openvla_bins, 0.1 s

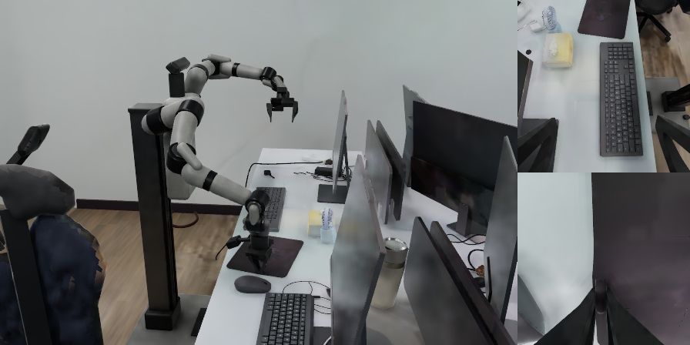R 5 318 1493, 2 93 36, 31 -34 89, 9. L 99 -227 1967, -7 91 -41, -99 -3 11, 89. Camera 822, 0 -94 -34

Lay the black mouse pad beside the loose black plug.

128 127 127 128 128 128 0 128 128 128 128 128 128 255
